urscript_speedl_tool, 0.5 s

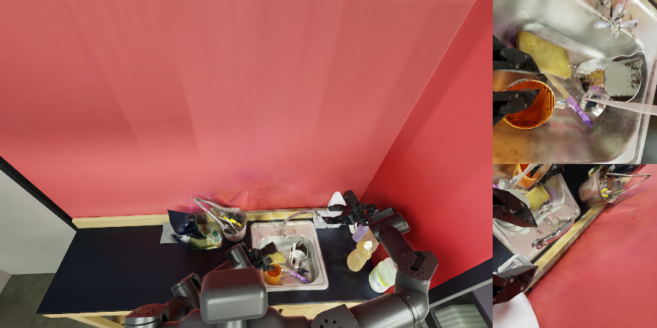R 373 1049 613, -55 70 45, 63 0 78, 63. L 97 1325 460, 50 86 13, 29 -2 -96, 26. Camera 1286, -2 73 68, 100 3 0

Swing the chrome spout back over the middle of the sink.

speedl(in_tool([0.002, -0.003, 0.105, 0.00, 0.00, 0.01]), a=5) # right
rq_move(107) # right
speedl(in_tool([0.041, 0.001, -0.168, 0.02, 0.11, -0.01]), a=5) # left
rq_move(191) # left
